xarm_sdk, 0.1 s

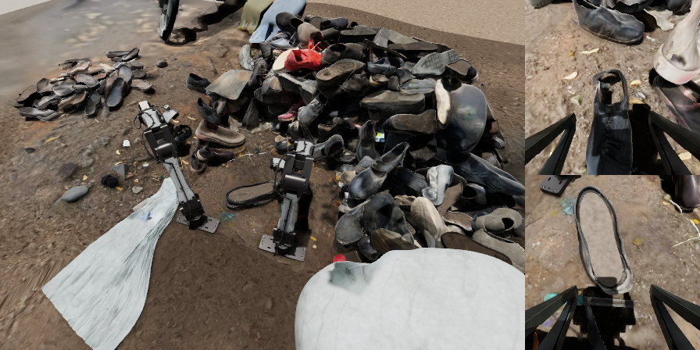R 286 -99 101, -19 58 -79, 94 35 3, 97. L 418 542 147, 67 -6 -74, -26 -95 -16, 98. Camera -414 -250 1008, 60 20 -78, 31 -95 0
right.set_servo_cartesian([286.2, -98.9, 100.8, 177.9, -37.7, 111.9])
right.set_gripper_position(837)
left.set_servo_cartesian([418.0, 542.3, 146.6, -167.6, -40.8, -23.6])
left.set_gripper_position(846)

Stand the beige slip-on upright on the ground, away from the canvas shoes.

right.set_servo_cartesian([278.2, -101.4, 101.8, 180.4, -37.3, 110.9])
right.set_gripper_position(847)
left.set_servo_cartesian([420.2, 547.7, 153.8, -164.9, -40.8, -24.9])
left.set_gripper_position(850)
